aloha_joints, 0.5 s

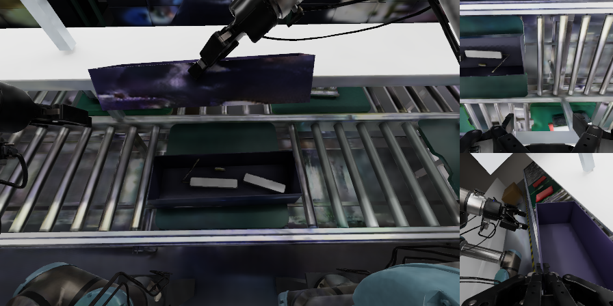R joints 94 -83 70 -55 -38 108, 435 81 499, -28 77 -58, 82 -13 -56, 4. L joints 72 -127 112 -102 -81 -16, 369 363 424, 48 1 -88, 0 100 1, 88. Camera 90 15 767, 50 0 -87, -1 -100 -1
[1.251, -2.218, 1.950, -1.777, -1.410, -0.275, 1.00, 1.646, -1.456, 1.214, -0.967, -0.663, 1.889, 0.05]

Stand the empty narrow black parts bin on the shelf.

[1.251, -2.218, 1.950, -1.777, -1.410, -0.275, 1.00, 1.644, -1.435, 1.146, -1.011, -0.666, 1.840, 0.00]
